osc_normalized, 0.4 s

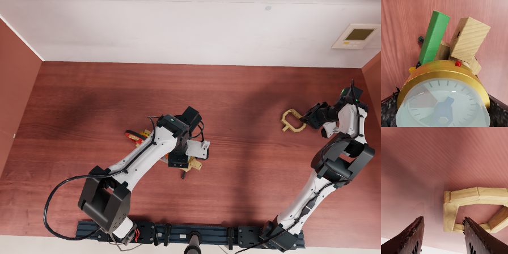R 480 -460 32, 34 27 -90, -69 73 -4, 41. L 267 61 119, -3 -7 -100, -100 6 3, 79. Camera 47 17 934, 38 2 -93, 4 -100 -1

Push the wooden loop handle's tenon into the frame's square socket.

[0.002, 0.004, -0.001, 0.003, -0.010, -0.001, 0.11, 0.000, 0.000, 0.000, 0.000, 0.000, 0.000, 0.19]
